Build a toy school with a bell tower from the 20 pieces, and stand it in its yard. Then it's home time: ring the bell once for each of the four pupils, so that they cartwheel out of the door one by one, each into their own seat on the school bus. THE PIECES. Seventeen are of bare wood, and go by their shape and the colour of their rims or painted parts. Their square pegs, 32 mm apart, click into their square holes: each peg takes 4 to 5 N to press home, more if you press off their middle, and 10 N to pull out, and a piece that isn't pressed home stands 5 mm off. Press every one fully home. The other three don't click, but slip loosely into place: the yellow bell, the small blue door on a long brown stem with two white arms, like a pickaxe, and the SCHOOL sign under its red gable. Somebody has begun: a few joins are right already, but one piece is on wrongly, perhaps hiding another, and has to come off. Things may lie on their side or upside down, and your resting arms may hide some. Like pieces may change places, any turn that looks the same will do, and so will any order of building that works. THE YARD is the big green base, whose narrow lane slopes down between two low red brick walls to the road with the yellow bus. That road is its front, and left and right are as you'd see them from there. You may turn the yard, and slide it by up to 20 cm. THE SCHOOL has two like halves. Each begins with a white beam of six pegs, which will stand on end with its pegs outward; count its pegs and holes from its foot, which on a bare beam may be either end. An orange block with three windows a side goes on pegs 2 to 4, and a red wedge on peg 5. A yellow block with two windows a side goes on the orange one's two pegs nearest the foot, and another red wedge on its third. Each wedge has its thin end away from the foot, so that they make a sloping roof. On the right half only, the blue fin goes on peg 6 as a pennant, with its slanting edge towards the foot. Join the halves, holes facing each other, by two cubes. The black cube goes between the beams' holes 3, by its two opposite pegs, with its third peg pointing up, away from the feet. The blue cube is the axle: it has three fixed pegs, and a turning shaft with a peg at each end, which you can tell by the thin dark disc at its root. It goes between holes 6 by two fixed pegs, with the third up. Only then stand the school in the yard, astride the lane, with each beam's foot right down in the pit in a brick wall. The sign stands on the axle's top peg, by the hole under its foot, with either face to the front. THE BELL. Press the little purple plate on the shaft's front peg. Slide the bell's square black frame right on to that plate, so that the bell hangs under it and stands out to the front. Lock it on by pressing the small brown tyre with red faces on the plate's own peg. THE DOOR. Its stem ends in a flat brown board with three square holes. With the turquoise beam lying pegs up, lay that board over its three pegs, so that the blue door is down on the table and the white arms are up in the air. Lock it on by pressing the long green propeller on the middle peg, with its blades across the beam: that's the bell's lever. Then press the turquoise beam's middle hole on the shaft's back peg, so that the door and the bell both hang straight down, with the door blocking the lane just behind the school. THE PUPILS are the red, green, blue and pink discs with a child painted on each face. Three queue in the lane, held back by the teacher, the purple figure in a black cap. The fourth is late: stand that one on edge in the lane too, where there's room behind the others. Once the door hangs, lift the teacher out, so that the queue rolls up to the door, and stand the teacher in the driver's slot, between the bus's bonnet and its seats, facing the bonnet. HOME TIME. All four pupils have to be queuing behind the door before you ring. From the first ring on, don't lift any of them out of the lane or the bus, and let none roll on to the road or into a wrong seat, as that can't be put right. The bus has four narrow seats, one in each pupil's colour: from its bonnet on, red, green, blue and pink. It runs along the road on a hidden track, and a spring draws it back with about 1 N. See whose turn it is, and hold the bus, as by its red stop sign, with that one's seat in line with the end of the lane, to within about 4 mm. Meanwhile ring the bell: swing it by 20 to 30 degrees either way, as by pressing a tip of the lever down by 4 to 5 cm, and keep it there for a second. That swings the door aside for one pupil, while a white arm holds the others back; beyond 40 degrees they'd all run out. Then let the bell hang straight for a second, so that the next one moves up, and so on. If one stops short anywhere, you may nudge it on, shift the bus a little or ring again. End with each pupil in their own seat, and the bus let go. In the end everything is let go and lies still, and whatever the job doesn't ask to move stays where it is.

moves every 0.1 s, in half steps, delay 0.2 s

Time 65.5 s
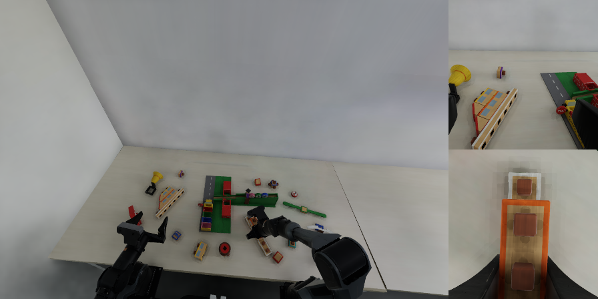C546 R548719331487596527591500542031 L439674328520520596598498479100

R498504496
R498504498
hold
R498502498
hold
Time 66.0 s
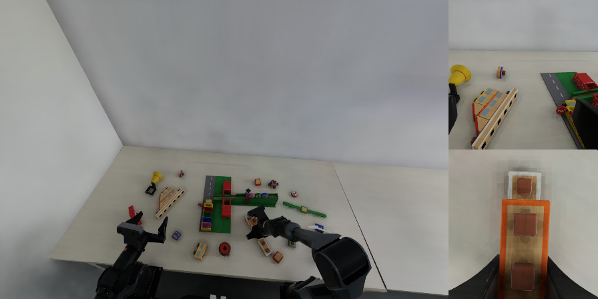C546 R548719331487595527591500542031 L439674328520520596598498479100

R498502498
R496502496
hold
hold
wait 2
R502502500
